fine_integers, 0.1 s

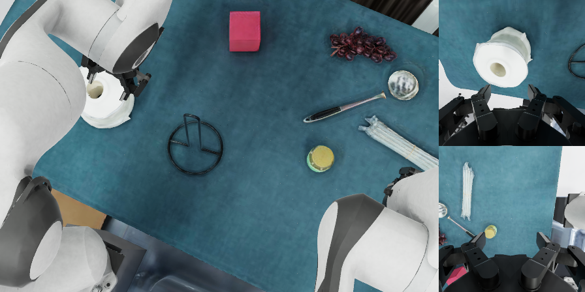R 334 -251 313, 1 1 -100, -100 -1 -1, 85. L 367 329 165, -40 24 -88, -5 -97 -24, 64. Camera 156 -22 1254, 17 8 -98, 42 -91 0
33420,-25093,31266,-22183,22048,11,8496,36663,32939,16468,-28309,-45,6075,6380

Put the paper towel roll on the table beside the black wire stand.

33416,-25095,31263,-22183,22050,13,8496,36462,32951,16763,-28306,-32,6049,6380
